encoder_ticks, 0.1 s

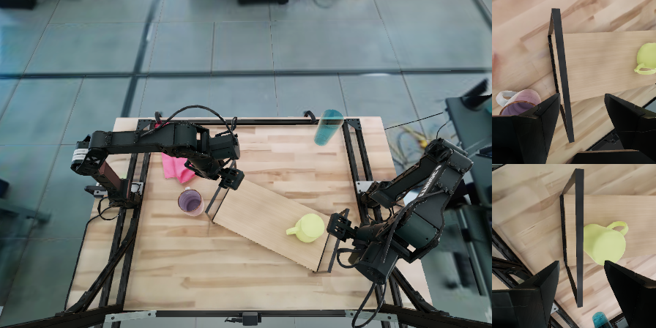R joints 50 83 80 -84 11 -16, -165 -272 219, 9 20 -98, 43 87 22, 50. L joints 3 101 98 -74 5 -57, 7 88 227, -6 -26 -96, -49 -84 25, 50. Camera -262 10 937, 42 0 -91, 0 -100 -1
2615,2995,2964,1092,2172,1868,50,2080,3197,3164,1206,2102,1398,50

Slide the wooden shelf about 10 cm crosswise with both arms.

2615,3004,2970,1087,2170,1867,50,2111,3201,3160,1163,2127,1378,50
